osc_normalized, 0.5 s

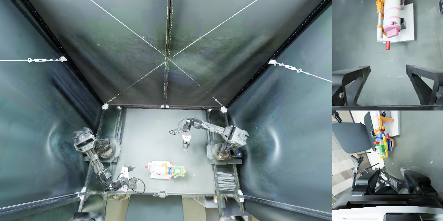R 11 -159 194, -73 11 -67, 65 -18 -74, 63. L -173 207 183, 36 -49 -80, -91 2 -42, 63. Camera -196 16 1252, 43 -2 -90, 1 -100 3

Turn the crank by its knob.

[-0.003, -0.004, -0.003, -0.003, 0.002, 0.005, -1.00, 0.002, -0.004, -0.001, 0.002, -0.004, 0.002, -1.00]
